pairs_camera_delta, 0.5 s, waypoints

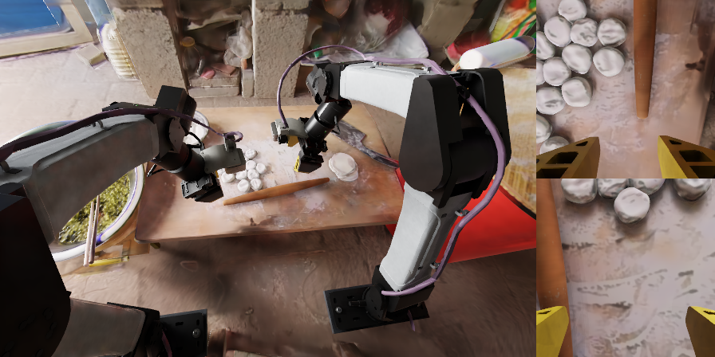R 70 -61 654, -43 55 72, -16 -83 54, 77. L -118 12 560, 32 36 88, 31 83 -46, 38. Camera 587, 6 -50 -86

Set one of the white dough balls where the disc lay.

R: position x=-46 y=+0 z=+1 rotation rx=+2.1 ry=-8.2 rz=-0.2 grip=+1 | L: position x=-40 y=+6 z=-30 rotation rx=-0.5 ry=+2.1 rz=+1.9 grip=+1
